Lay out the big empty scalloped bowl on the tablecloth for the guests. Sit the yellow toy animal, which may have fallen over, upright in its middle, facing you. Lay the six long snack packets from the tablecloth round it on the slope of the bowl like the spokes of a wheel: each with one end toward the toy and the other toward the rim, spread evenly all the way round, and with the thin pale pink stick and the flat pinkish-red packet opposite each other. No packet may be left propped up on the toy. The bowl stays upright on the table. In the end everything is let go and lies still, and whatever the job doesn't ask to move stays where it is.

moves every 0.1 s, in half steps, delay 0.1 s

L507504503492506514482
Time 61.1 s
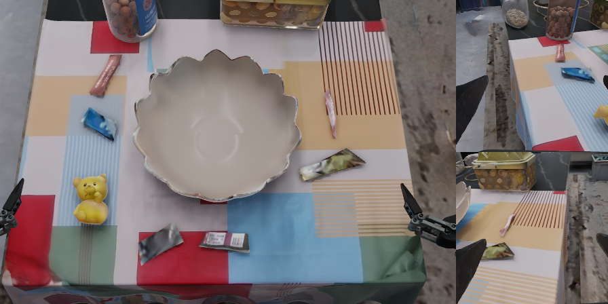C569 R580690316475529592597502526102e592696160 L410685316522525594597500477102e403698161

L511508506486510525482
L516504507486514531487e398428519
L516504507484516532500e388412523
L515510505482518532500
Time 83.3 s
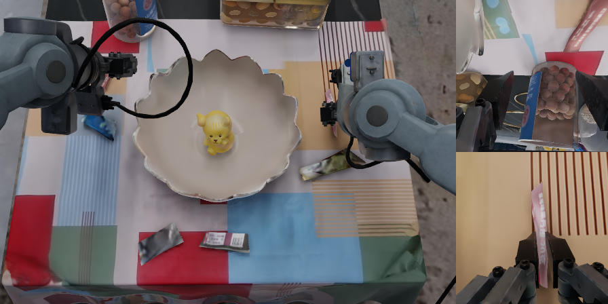C569 R550717355499589545600499504010e618632262 L452696369518581556402511516059e389596262

Re496474503 L467532508501510506500
Re496470503 L473522509501508504500
L475524509503508506500
L473524507503506506500
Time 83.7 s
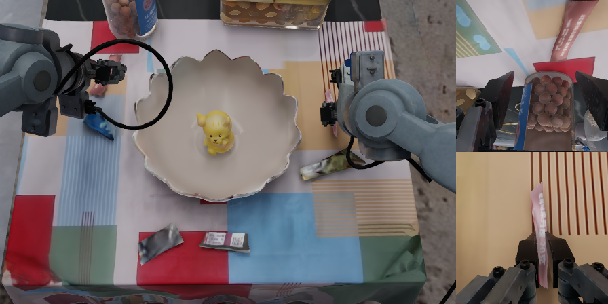C569 R550717355499589545600499504010e618630262 L447702371520581556404506526059e388599263

L480522504501506504500
L483516505501504504500
Re494474503 L484514503501504504500
Re494472503 L486514503
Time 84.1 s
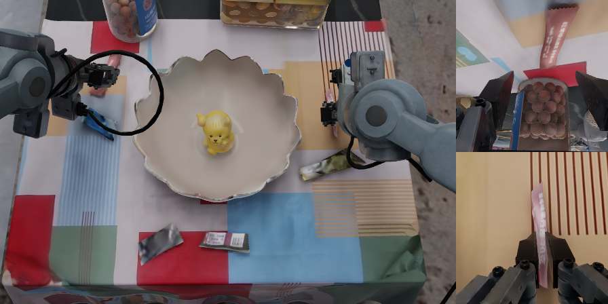C569 R550717355499589545600499504010e618629262 L444705372520581556405503530059e387600263

L487514505500504502500
L485514505501504504500
L486510503
L494504501
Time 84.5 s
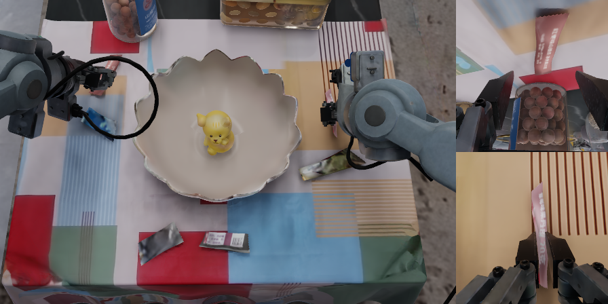C569 R550717355499589545600499504010e617626262 L442708373520581555406501533059e387601264

Re496484501
Re496486501
hold
hold
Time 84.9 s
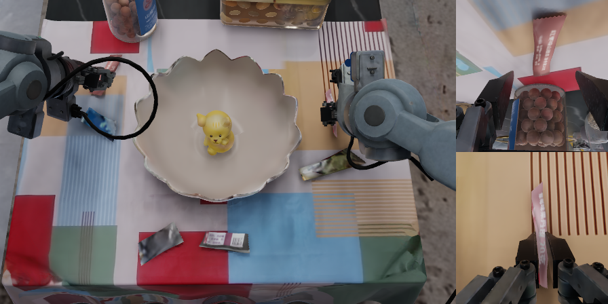C569 R550717355499589545600499504010e617625263 L441708373520581555405501533059e387601264

hold
hold
hold
hold
hold
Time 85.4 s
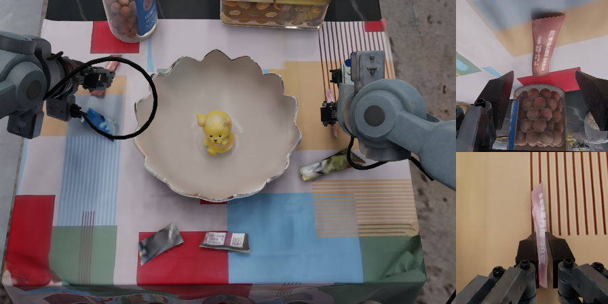C569 R550717355499589545600499504010e617624262 L441708373520581555405501533059e387601264

R496478501500490498491 L500512502
R490456502499482494491 L501524506500502500500
R491446506502474491491 L501532504
R489448508502468489491 L499528504
R491454504500466490491e479420496 L499524504500502500500
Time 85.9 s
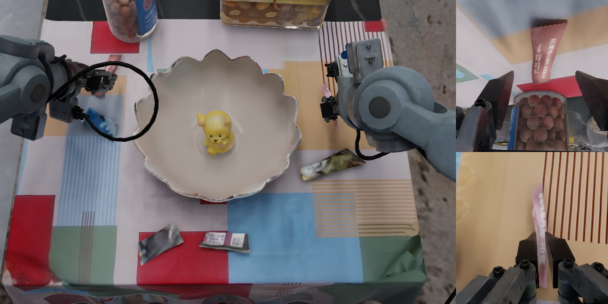C569 R548710355496590544598494520010e616619262 L441712374520581555406501533059e388603266

R489454506502468489491e455368496 L499522504
R503454506503468481491 L499520504
R505456507503468481491 L500518502
R501458504501470484492e431394491 L500510502
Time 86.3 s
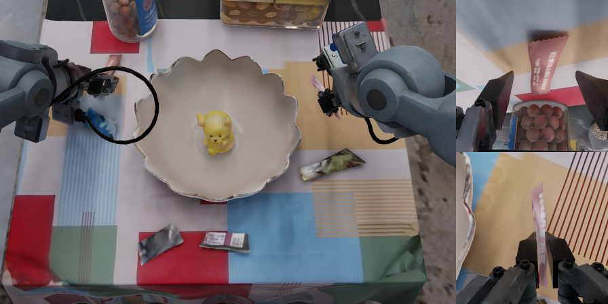C569 R544701355492590543589487544009e608600261 L441716375521581555406501534059e389605268

R499458504499470482492e429404491
R497458507501470482492 L500500500500500500460
R493460505501470482492 L500500500500502500460
R486466501499470482492e438446493 L502500500500502500460
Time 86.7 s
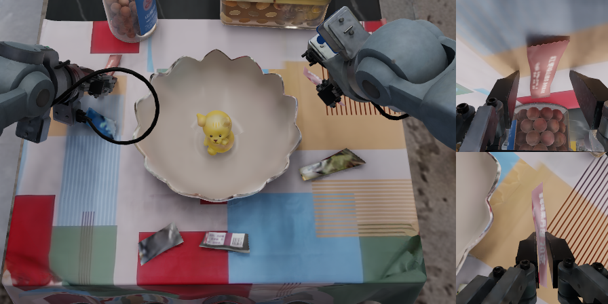C569 R542693355492591541574478564009e596583260 L442717375521581555406501535038e389606268

R482464501499470482492e434448494 L498500500500500500471
R480468502497470482492 L500500498500500500476
R476474501497470482492 L500500498500500500476
R469484498497470482492e427466504 L500500500500500500476
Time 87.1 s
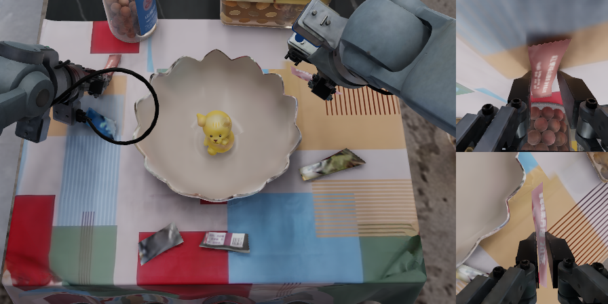C569 R537687355495593537554471579009e584574259 L442717375521581555406500535024e389606268

R463490497495470483492e413466504
R471498497494470481492
R471504499495470483492
R469512496493470483492
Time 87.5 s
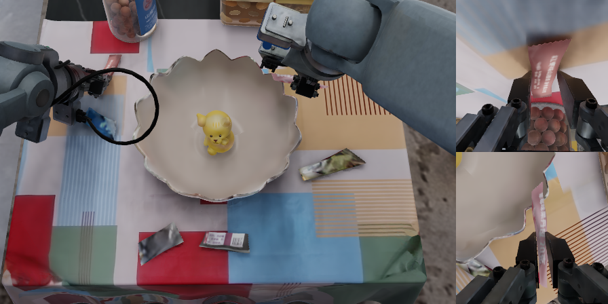C569 R529686353499595532530470590009e569569261 L442717375521581555406500535024e389606268

R466516494491470485492e447504520
R467520496489468486492
R471522499489468486492
R473524499490470488492e484526532
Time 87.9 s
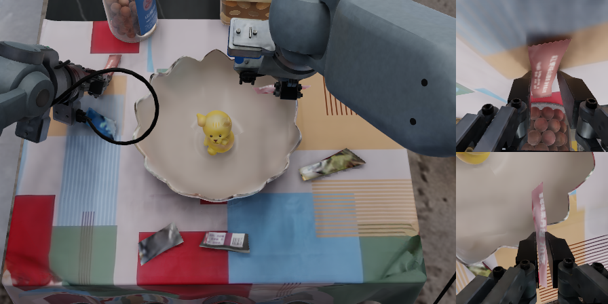C569 R522689352502597525505475597009e560570265 L442717375521581555406500535024e389606268

R473526499490470490492e496534535
R467530496486468492492
R471532497486468492492
R478532502486468492492e506548542
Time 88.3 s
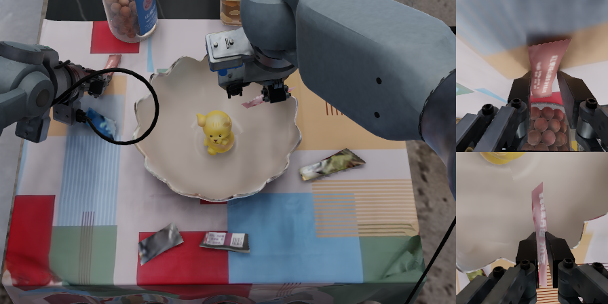C569 R517695351505598517480484597009e556576271 L442717375521581555406500535024e389606268

R484534503486468492492e519556545
R478536502487472498492
R482532501489476498492
R490524502491482498492e513544528
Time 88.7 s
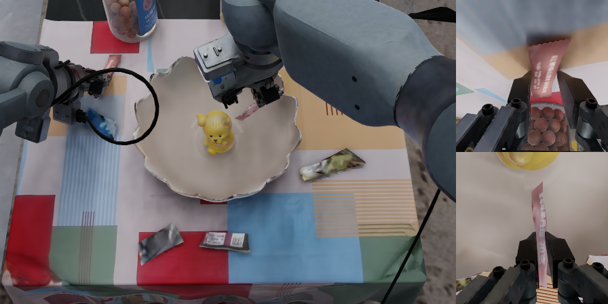C569 R514701351508599510458494591009e556585279 L442717375521581555406500535024e389606268

R496514503496490499492e529540523
R490512500
R492512500498498502492
R496514503498496500492e517528515
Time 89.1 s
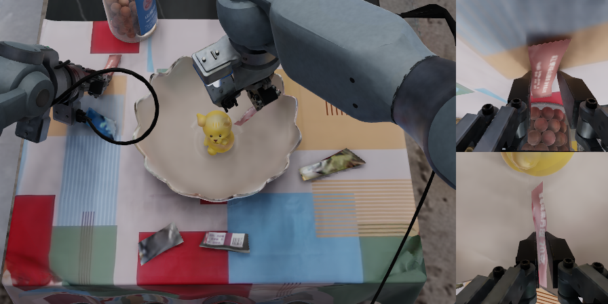C569 R514704351508599507452498588009e559591282 L442717375521581555406500535024e389606268

R496516503e519534517
R492518500496498503492
R494512499
R498504502
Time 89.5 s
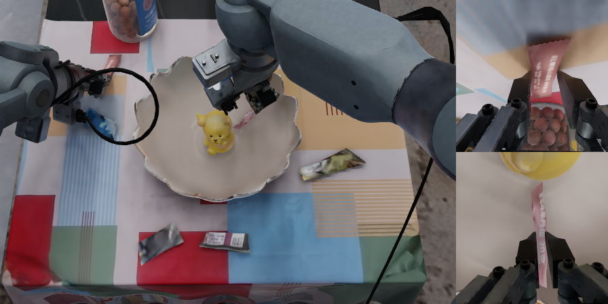C569 R513707351508600506450499587009e561595284 L442717375521581555406500535024e389606268

Re509510504
Re509510504
R496502499
hold
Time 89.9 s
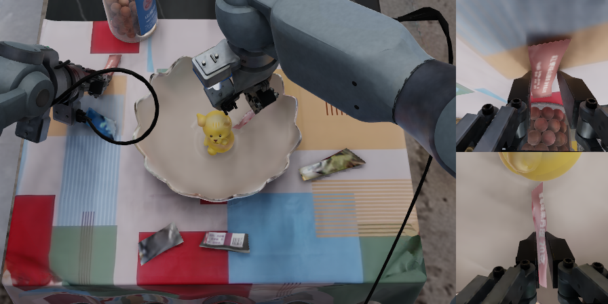C569 R513708351508600505450499586009e561596285 L442717375521581555406500535024e389606268

hold
hold
hold
hold
hold
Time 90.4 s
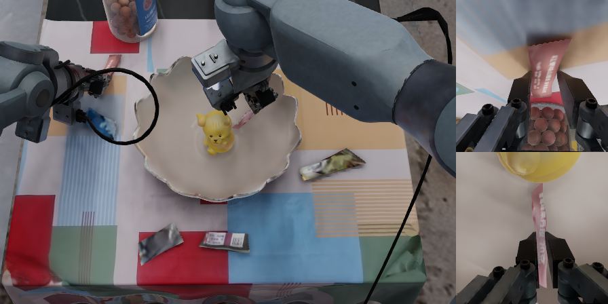C569 R513708351508600506450499586009e561597285 L442717375521581555406500535024e389605268

R500500500500498500516 L508474488500504500490
R500500500500498500516 L516448477498508502490
R500500500500500500513 L515450483500506502490
R499486486500502502500 L519452480500508502490
R499470474499504504500e539494489 L522450467499512504490
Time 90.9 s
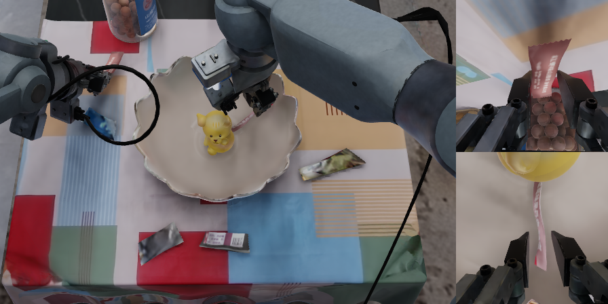C569 R513708350508600505450499586023e563596285 L444710371522581554408500539024e388600264

R496460470499504504500e544492486 L529436468499516506490
R492462457498508513500 L530440464496514511490
R491462443499512516500 L529442462496514513490
R497462440499514518500 L534440463496514513490
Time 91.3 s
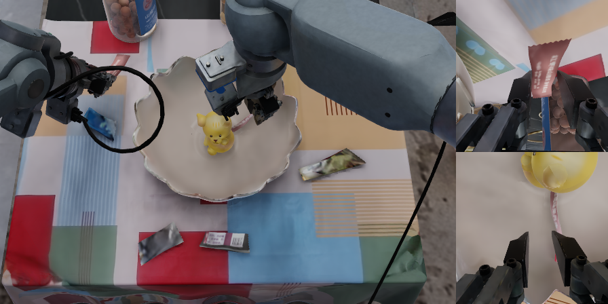C569 R513701343502600504455497589024e572594281 L449699364522584549412495547024e390593260

R494464436499512518500 L536446463493512516490e556426485
R496466434499514518500 L539450460492514520490e577414489
R496468434499512518500 L529454462492512522490
R496472434502512520515 L531474458492510520490
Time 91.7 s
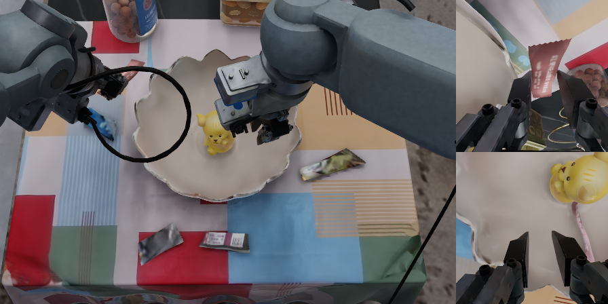C569 R512694330489599504466493594024e587591273 L456689355515589542418488555024e400580257

R495474432504514520515 L540488454489512518490e584444494
R496476434503512518511 L544494453489512516490e597442494
R495484430501512518515e558496442 L535508459489512516490
R496492427502514520512e558498438 L536528455485514515490
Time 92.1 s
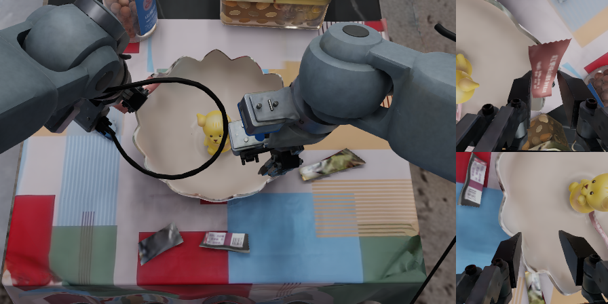C569 R511689317475597507478487597040e602593263 L463687346507594534424483563024e415570257

R503498430501512516508 L542534455484514513490e576486516
R499510431499512516506 L542540464485516509490e570492517
R493520432497512519505 L531548468487516505490
R493524430495510519500e544522453 L527554469486514503490
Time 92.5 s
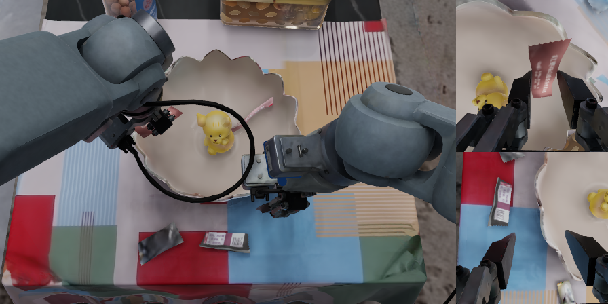C569 R511689304463592511490485598051e614596252 L471694337503597522433485572024e428568260

R485540444492512520500e527518470 L529554470486514501490
R484552460491512518500 L528546478487514496490e523518526
R486554468489510516500 L521540484491510496490e523516522
R489534476492506510500 L507524493496506499490
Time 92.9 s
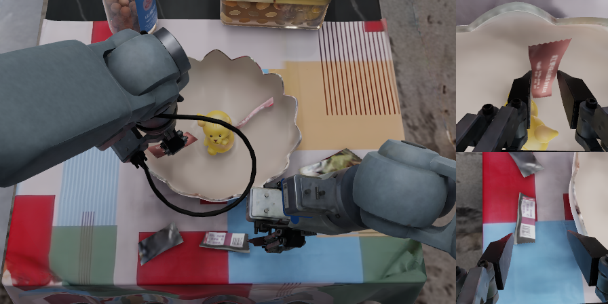C569 R507696295451587510501489599053e620601247 L477704332505599513440493579024e431572266

R490528492493504507500e488488510 L505516495
R486528501493504507500e481480516 L506512499
R495530507495506505500 L504514499
R495524505495504505500 L504512497
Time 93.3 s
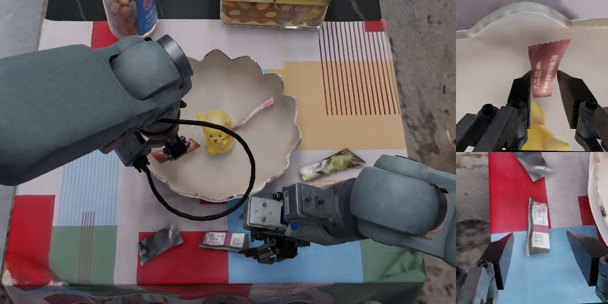C569 R505702292446584507504494600053e619602249 L478708331506599511441494581024e432574268

R494520503495504505500 L504510497
R495516505497504505500e488492512 L504508497498502500490
R494516503e488488512 L504508497
R497516505496502503500 L504508497
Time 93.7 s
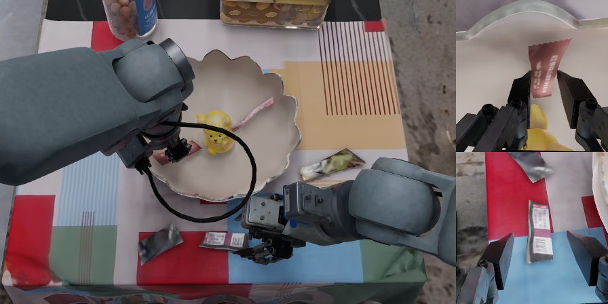C569 R503706293443582506507497600053e618603251 L478709331506599511441495581024e433575268

R495514505497502505500 L504508497
R499512504 L502506498
R500506502 L502504498
R501502504
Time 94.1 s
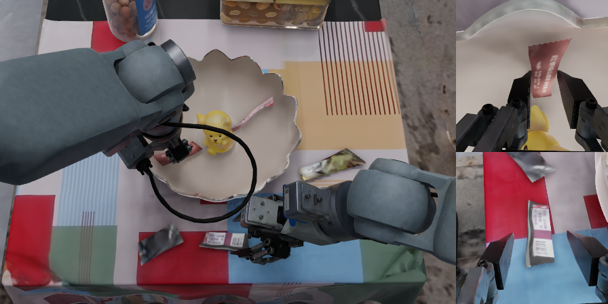C569 R502708293441581505507499600053e617604253 L478710331506599511442495581024e433575269

R501502504
hold
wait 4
R496512501 L500500500500500500516
R492524500 L500500500500500500516
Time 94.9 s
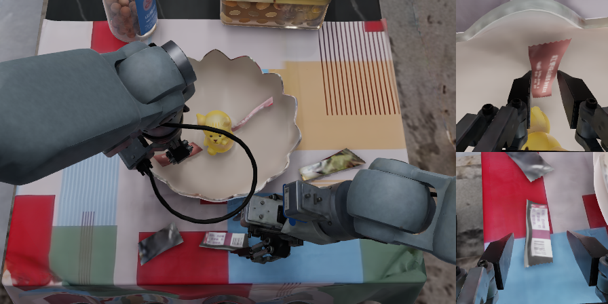C569 R502708293441581506508499600053e617604253 L478710330506599511442495581025e433575269

R491530498 L499476494500502498514
R493528497 L498450488497502496505
R496522499 L497432482499502492500
R496518499 L494428479500502490500
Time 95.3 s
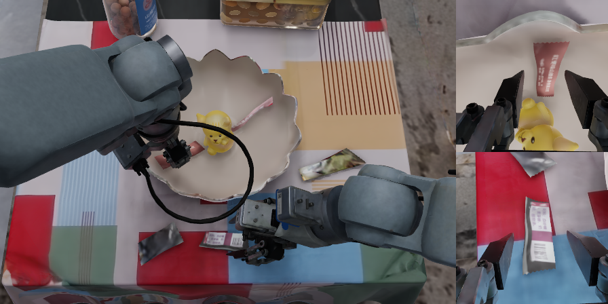C569 R501713293441581506508498600053e615605257 L478705328508599509443497582039e431572266

R496512499 L494446479500502492500e489464453
R496510499 L492454469503502493515e496460444
R496512501 L481456455503502495515
R498510500 L484462460503502495510
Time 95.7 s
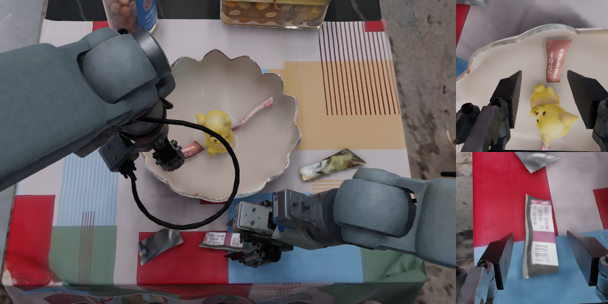C569 R500716293441581506508499600053e614606259 L477694322514599509444500583047e427565256

R498504500 L483478454505502495517
L480490439507502495515e481470432
L482494448506500497511e496472444
R500498500498502500460 L481510451506502499500
